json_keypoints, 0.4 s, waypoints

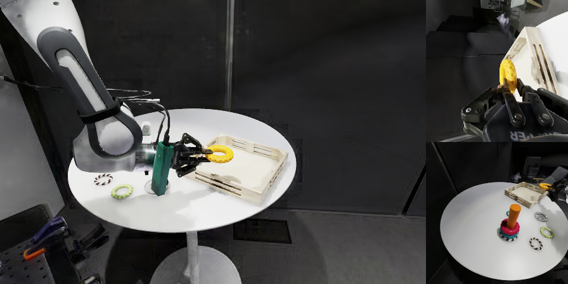R 599 -27 137, 91 -33 -25, -23 10 -97, 23. Camera 189 -478 520, 61 63 -48, 72 -69 0
{"arm": {"points": [489.2, 12.0, 166.6, 603.6, -29.4, 158.0, 593.7, -25.2, 116.0]}}

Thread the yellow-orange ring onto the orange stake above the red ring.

{"arm": {"points": [458.9, 60.8, 196.5, 572.1, 23.6, 179.1, 567.8, 25.1, 159.6]}}
